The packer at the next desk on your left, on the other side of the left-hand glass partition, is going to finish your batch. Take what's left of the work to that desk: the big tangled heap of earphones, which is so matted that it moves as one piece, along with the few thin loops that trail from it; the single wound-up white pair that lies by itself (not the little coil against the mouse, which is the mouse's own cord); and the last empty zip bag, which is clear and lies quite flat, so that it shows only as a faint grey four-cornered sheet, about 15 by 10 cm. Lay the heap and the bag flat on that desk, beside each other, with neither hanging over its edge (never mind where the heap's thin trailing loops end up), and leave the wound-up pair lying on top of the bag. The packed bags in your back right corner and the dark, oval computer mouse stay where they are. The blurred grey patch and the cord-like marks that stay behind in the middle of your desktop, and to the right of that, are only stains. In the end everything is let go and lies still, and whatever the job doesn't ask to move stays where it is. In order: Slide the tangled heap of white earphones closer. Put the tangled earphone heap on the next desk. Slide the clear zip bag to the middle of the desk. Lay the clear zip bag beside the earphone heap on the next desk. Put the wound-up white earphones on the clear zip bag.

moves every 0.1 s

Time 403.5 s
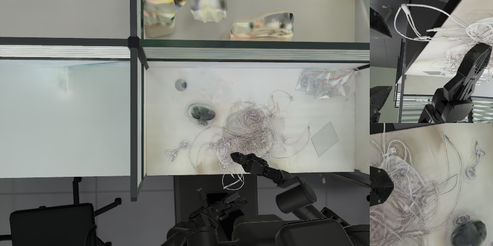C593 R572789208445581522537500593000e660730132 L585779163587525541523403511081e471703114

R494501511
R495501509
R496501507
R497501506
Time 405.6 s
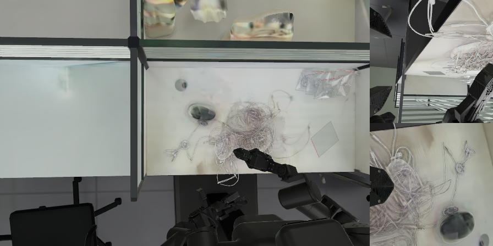C593 R575779214446582518533501594000e662732145 L585779163587525541523403511081e471703114

R535492525500493495500
R535494526501494495500
R536497526501494494500
R536498525500494494500
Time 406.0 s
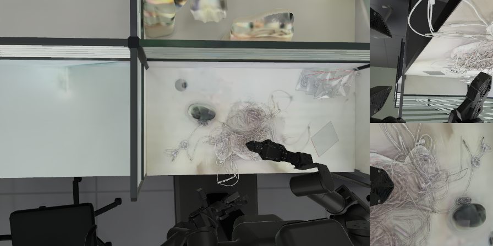C593 R588778222450586512524501597000e672728154 L585779163587525541523403511081e471703114

R535498525500494495500e518488515
R536498525500494495500e517488513
R527506519501496496500
R518512514501498497500
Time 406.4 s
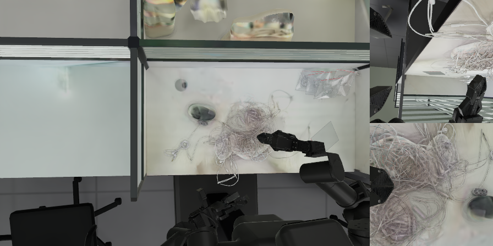C593 R600779229455589508517500599000e678724159 L585779163587525541523403511081e471703114

R507514505
R503512502
R500508500
R499506499
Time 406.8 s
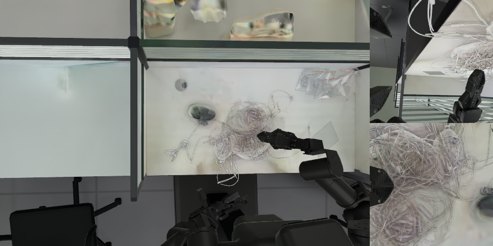C593 R602784230456589507517500599000e678724158 L585779163587525541523403511081e471703114

R499502500
hold
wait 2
R499502500
R499506500
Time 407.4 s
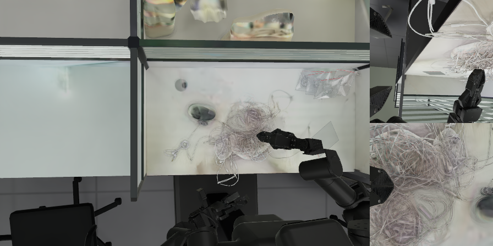C593 R601785230456589508516500599000e678724158 L585779163587525541523403511081e471703114

R500507500
R500505499
R504503496500502500500
R507503492500503500500
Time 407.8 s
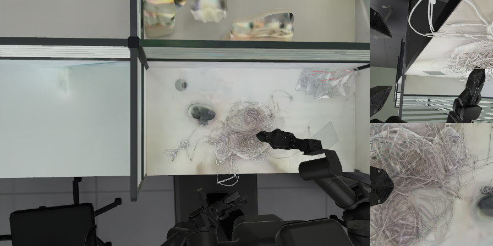C593 R602785230455589509518499598000e678724155 L585779163587525541523403511081e471703114

R515504484499506500500
R520504478498508500500
R525505472498510499500
R527505469498511499500
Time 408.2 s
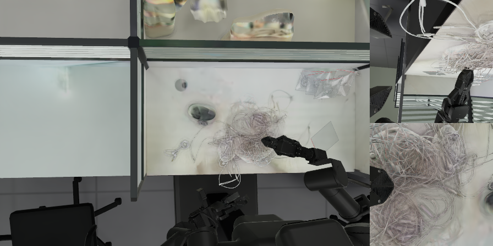C593 R609785223456588515529498596000e680722144 L585779163587525541523403511081e471703114

R519506476498508500500
R520507475498508500500
R524506472498510499500
R520507475497508499500
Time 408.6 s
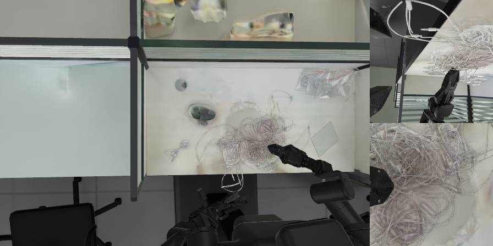C593 R616785216458588521540498592000e680717129 L585779163587525541523403511081e471703114

R520506474497508500500
R524505472497510500500
R521506474497508499500
R518506478498507499500
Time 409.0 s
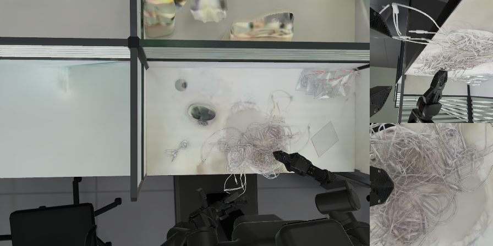C593 R622785208459588525549498587000e678711117 L585779163587525541523403511081e471703114

R517506479498507499500
R517506479497507499500
R514505482497506499500
R512504485498504499500
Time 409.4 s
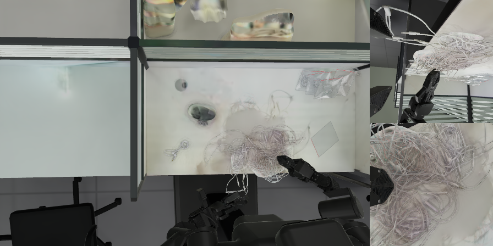C593 R627785203461588527555498583000e676706109 L585779163587525541523403511081e471703114

R510504487498503499500
R509504489498503500500
R508504490498503500500
R509504490498503499500
